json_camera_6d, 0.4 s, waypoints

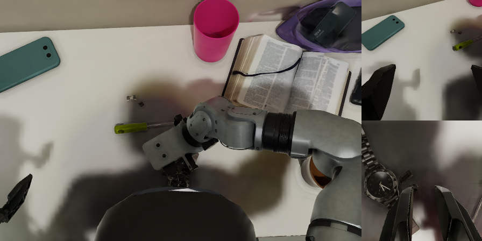R -23 71 680, -44 45 77, -49 -85 22, 21. L -273 77 528, 30 -62 72, 94 33 -10, 82. Camera 721, 0 -22 -98
{"right": {"position": [-0.023, 0.071, 0.680], "rotation": [-0.753, 0.279, -0.597, -0.486, -0.846, 0.218], "gripper": 0.021}, "left": {"position": [-0.273, 0.077, 0.528], "rotation": [0.173, -0.710, -0.682, 0.940, 0.327, -0.102], "gripper": 0.082}}

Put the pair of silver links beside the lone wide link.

{"right": {"position": [-0.016, 0.086, 0.690], "rotation": [-0.489, 0.556, -0.671, -0.817, -0.563, 0.129], "gripper": 0.021}, "left": {"position": [-0.273, 0.077, 0.527], "rotation": [0.174, -0.710, -0.682, 0.940, 0.327, -0.101], "gripper": 0.082}}
